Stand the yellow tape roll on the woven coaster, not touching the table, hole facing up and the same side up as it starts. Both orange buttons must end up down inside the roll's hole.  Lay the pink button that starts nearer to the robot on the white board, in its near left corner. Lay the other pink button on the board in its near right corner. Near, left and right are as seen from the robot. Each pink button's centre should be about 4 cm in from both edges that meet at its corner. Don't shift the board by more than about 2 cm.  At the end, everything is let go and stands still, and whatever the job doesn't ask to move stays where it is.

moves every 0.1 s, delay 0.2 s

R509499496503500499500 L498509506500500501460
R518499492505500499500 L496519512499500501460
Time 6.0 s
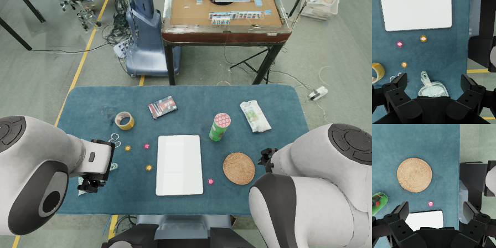C566 R558641264499600495494495400085e550554148 L431638272501600501495501400085e425553155

R535499483504500499500 L493537525499501501463
R544499478 L491547533500501500473
R555497476 L489555538500501500482
R558495473 L489557539500502500493
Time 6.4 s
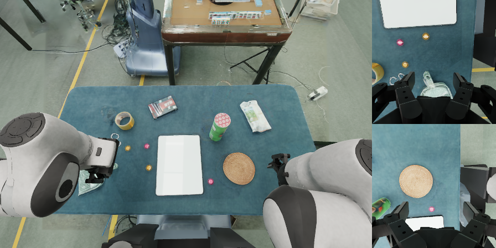C566 R568641260500600500494500400085e549556143 L429649278500600500494500400057e425550164

R556496474 L489557541500503500500
R551496476 L489557541
R543497480 L489556538501502500500
R538498482 L491554536
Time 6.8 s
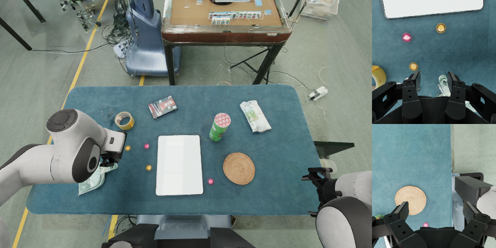C566 R591639250500600500494500400085e546558140 L424673293500600499491499400045e426546194

R529499487 L493547529
R524499490 L494542525500501500500
R516499494 L496533517
R512499495 L497528511
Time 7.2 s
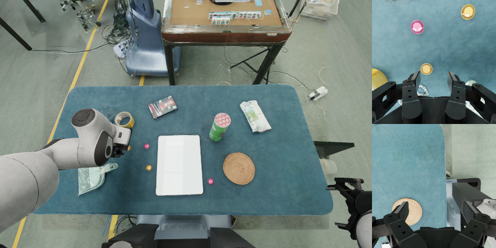C566 R606638244500600500494500400085e546558140 L420695306500600500490500401045e426552222

R506500498 L499519505
R503500499 L500513502
L501505501
L500501501
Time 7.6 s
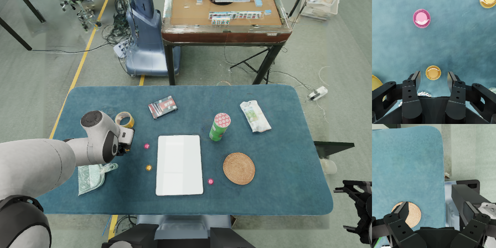C566 R610638242500600500494500400085e546557141 L419705309499600500489500401045e426558233

L500500501
hold
hold
hold
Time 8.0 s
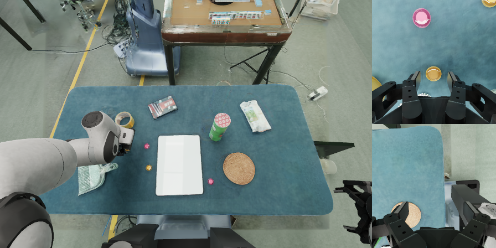C566 R610638242500600500494500400085e546557141 L419706310499600500489500401045e426558234

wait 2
L500503501
L499506501
L499508501
L499508501
L500507501
L500507501
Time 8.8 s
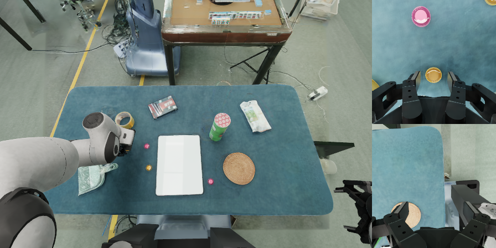C566 R610638242500600500494500400085e546557142 L418709310500600500489500401045e426559235

L500506501
L500505501
L500504501
L500504501
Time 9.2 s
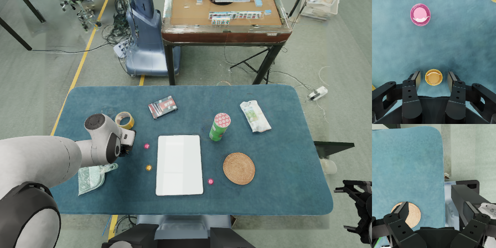C566 R610638242500600500494500400085e546557142 L418711310500600500489500401045e426561237

L500504501
L500505500
L500505500
L500500500
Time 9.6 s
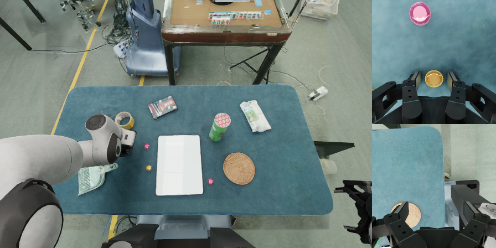C566 R610638242500600500494500400085e546557142 L418712310500600500489500401045e426561238

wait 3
L500499500500500500460
L500498500500500500460
L500498502500500500460
L500500500500500500469
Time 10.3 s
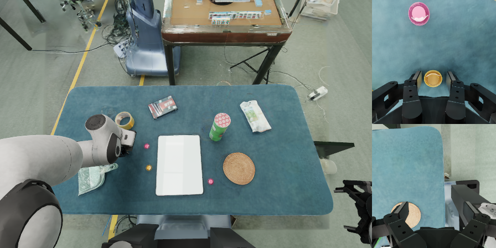C566 R610638242500600500494500400085e546557142 L418712310500600500489500401036e425561238

L501500500500500500473
L500501500500500500473
L500500500500500500473
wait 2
L503490499
L506480499
L524473493
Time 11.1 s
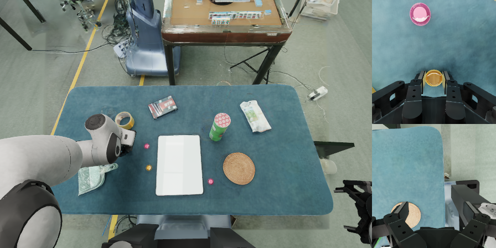C566 R610638242500600500494500400085e546557142 L418712310500600500489500401027e426560237

L540474489
L558483485
L563487484
L563490483
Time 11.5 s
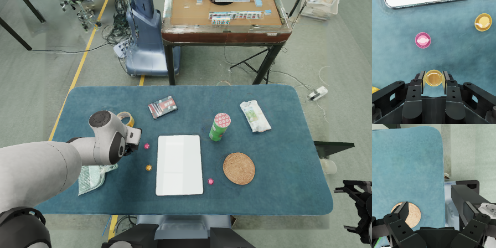C566 R610638242500600500494500400085e546557142 L431702308500600500489500401027e429556229

L563491484
L564492484
L564493485
L564493486
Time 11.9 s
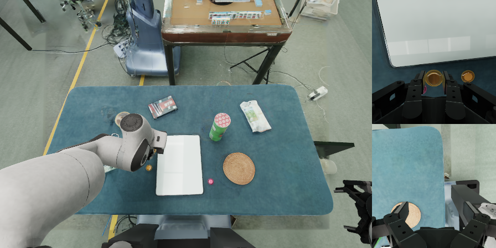C566 R610638242500600500494500400085e546557142 L459698302500600500489500401027e436554224

L563494486
L564496486
L564497486
L564498487
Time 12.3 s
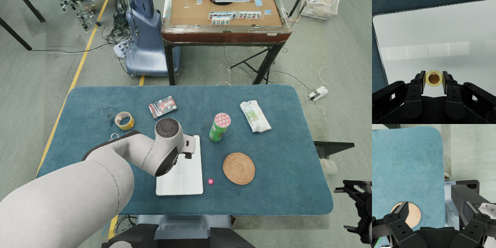C566 R610638242500600500494500400085e546557142 L487695297500600500489500401027e444554223

L564499487
L565502487
L565503487
L563506488
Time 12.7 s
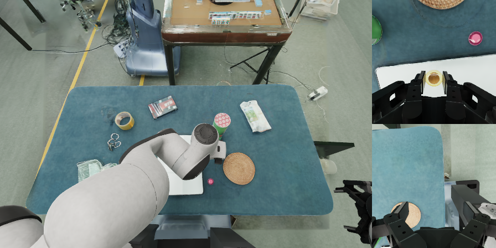C566 R610638242500600500494500400085e546557142 L519695291501600500489500401027e455559226

L563506489
L559508490
L556509491
L547512492
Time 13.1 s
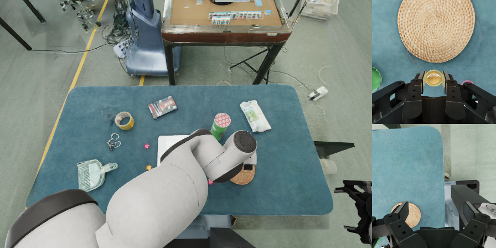C566 R610638242500600500494500400085e546557142 L543697286501600500489500401027e465566229

L541514493
L528516496
L519517499
L508515501
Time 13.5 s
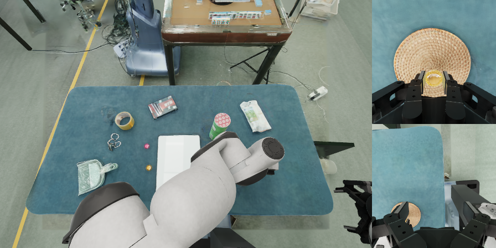C566 R610638242500600500494500400085e546557142 L562703283500600500489500401027e476576231

L503513501
L501508501
L500505501
L501501501501500500517
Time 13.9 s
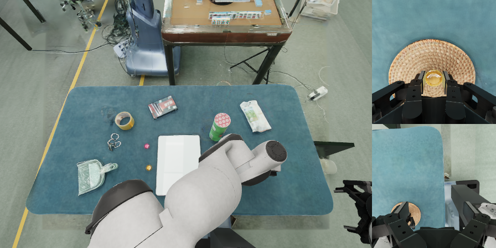C566 R610638242500600500494500400085e546557142 L566709282500600499489499401027e480582233

L500501501501500500517
L500501501500500501517
L499500500500500501510
hold
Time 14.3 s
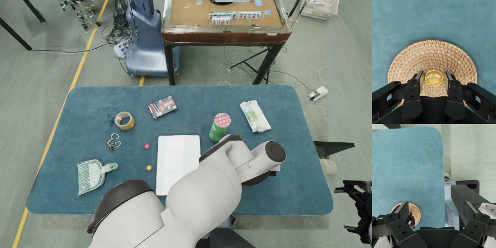C566 R610638242500600500494500400085e546557142 L566710282500600500489500401039e480583233

hold
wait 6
L499490500
L498479499
L486469495
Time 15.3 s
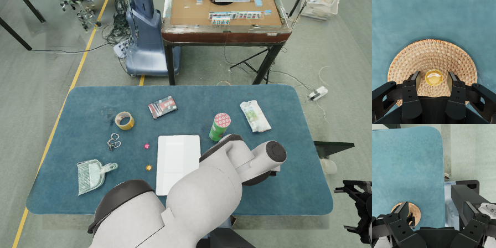C566 R610638242500600500494500400085e546557142 L566709283499600500489500401045e480582232

L475469490
L455478484
L444484480
L440496478
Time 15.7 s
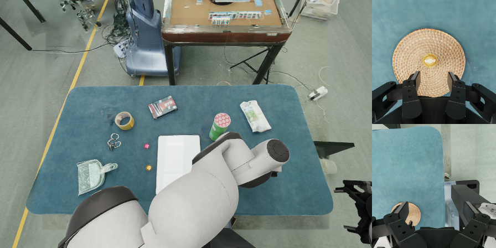C566 R610638242500600500494500400085e546557142 L558698280498600500489500401045e473572228

L445503480
L457513484
L463518486
L478521492
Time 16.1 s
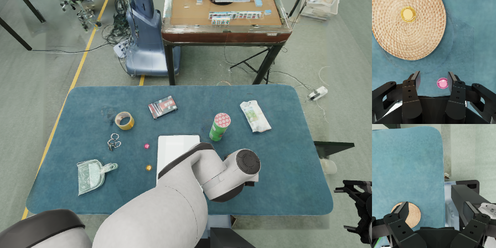C566 R610638242500600500494500400085e546557142 L535696271498600500489500401045e461560221

L489522496
L499518501
L501514501
L502505502
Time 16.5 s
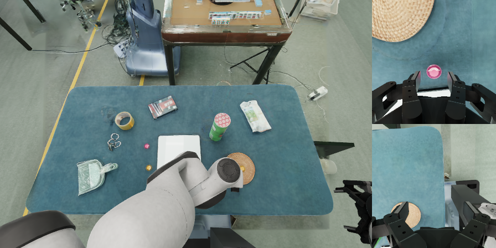C566 R610638242500600500494500400085e546557142 L526705267499600499489499401045e460559221

L502501501
L502500501
hold
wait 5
L500503500
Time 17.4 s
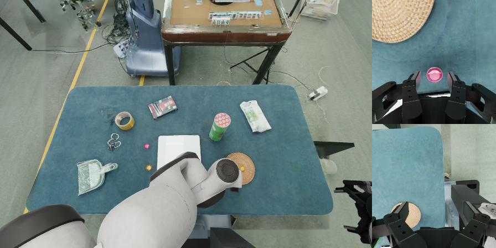C566 R610638242500600500494500400085e546557142 L526707268499600500489500401045e461561223

L500506500
L500507500
L500506500
L500506500
L500506500
L500505500
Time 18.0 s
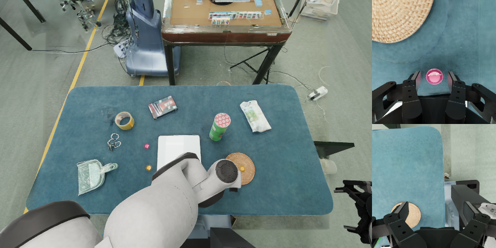C566 R610638242500600500494500400085e546557142 L526710268499600500489500401045e463562224

L500503500
L500503500
L500504500
L500504500
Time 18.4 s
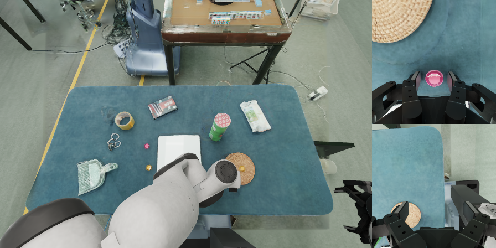C566 R610638242500600500494500400085e546557142 L526712268499600500489500401045e463563225

L500500500
hold
L500499500
hold
L500498500500500500460
L499497500500500500460
L499498500500500500460
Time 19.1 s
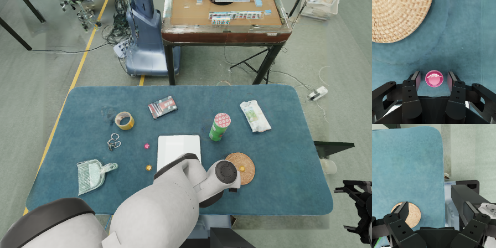C566 R610638242500600500494500400085e546557142 L526712268499600500489500401041e464563225

L499499500500500500469
L499500499500500500473
L499500499500500500473
L498489499500500500473
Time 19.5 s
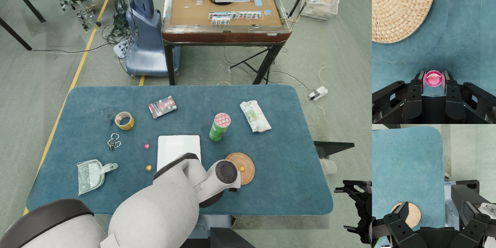C566 R610638242500600500494500400085e546557142 L526711268499600500489500401027e463562224

L497478499
L484469498
L471470497
L450479496
L439483495
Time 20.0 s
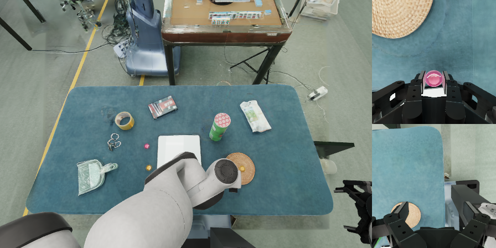C566 R610638242500600500494500400085e546557142 L522702267499600500489500401027e457558219

L435490494
L437493494
L442501494
L444505496
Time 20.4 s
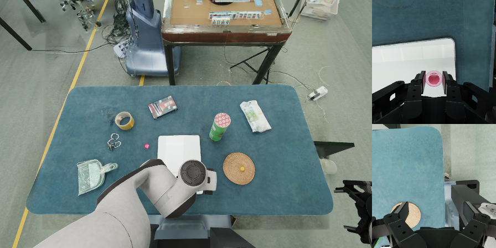C566 R610638242500600500494500400085e546557142 L497697265499600500489500401027e444550209

L453510497
L460512497
L475516498
L485520500
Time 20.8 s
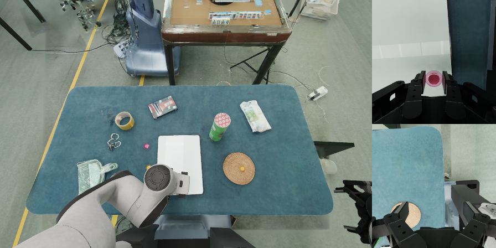C566 R610638242500600500494500400085e546557142 L475699262499600500489500401027e437547205

L496519502
L499515502
L500507502
L500505501
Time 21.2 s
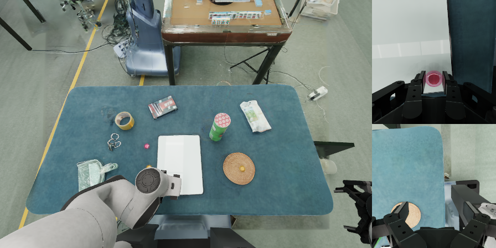C566 R610638242500600500494500400085e546557142 L469707261499600500489500401027e439549211

L500503501500500499517
L501501501500500499517
L501500502500500500517
L500500501500500500510
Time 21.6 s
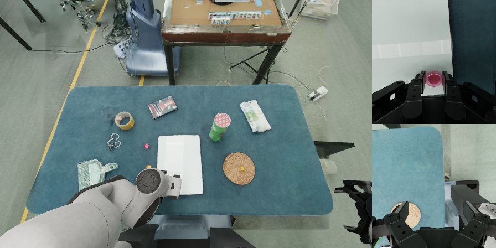C566 R610638242500600500494500400085e546557142 L469709261500600500489500401031e440550213

hold
hold
hold
hold
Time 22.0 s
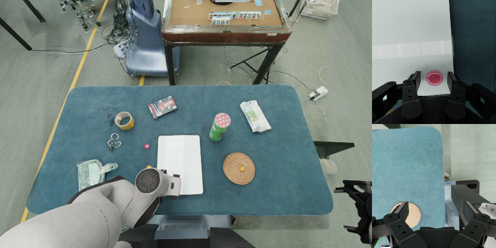C566 R610638242500600500494500400085e546557142 L469709261500600500489500401044e440550213

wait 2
L500488501
L499477502
L490466511
L481467518
L468480534
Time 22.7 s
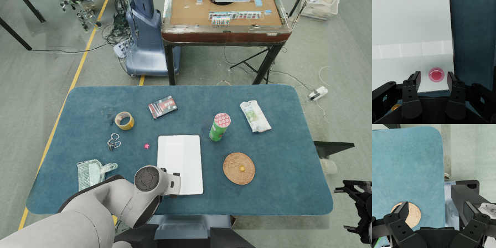C566 R610638242500600500494500400085e546557142 L469703263500600500489500401044e437548208

L462491544
L464509543
L471519535
L487526519
